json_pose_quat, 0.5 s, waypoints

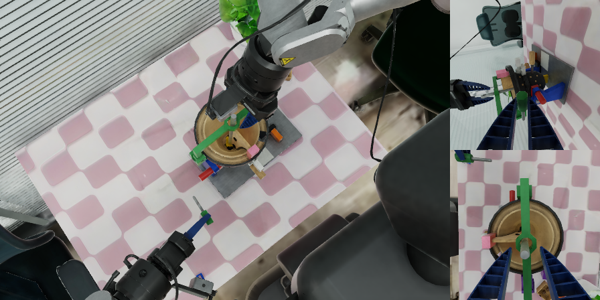R 379 9 251, 0 33 -94, 100 6 2, 43. L 251 194 180, 23 -91 -34, 2 36 -93, 14. Camera 153 208 1120, 20 -15 -97, -59 -81 0
{"right": {"position": [0.379, 0.009, 0.251], "rotation": [0.116, -0.675, -0.718, -0.121], "gripper": 0.043}, "left": {"position": [0.251, 0.194, 0.180], "rotation": [0.100, -0.059, 0.818, -0.564], "gripper": 0.014}}

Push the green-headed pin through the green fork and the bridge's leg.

{"right": {"gripper": 0.042}, "left": {"position": [0.292, 0.124, 0.172], "rotation": [0.121, -0.122, 0.698, -0.696], "gripper": 0.000}}
